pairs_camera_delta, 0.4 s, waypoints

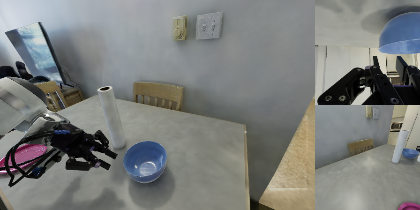R -144 166 386, 88 48 2, 24 -47 85, 32. Camera 429, -8 -89 -45

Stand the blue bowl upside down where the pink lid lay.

position x=+62 y=+18 z=-10 rotation rx=-1.0 ry=+0.6 rz=-0.1 grip=-1
